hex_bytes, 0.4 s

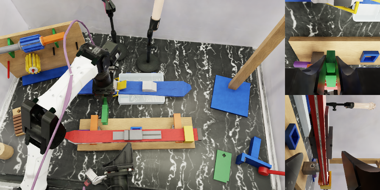R -43 788 144, -12 5 99, -1 -100 5, 68. L -133 786 336, 0 100 -1, 100 0 2, 14. Camera 893, 1 91 41, 100 -1 0

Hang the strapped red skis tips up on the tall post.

7DB80894E7F97CB82640D800800800800800800FFF
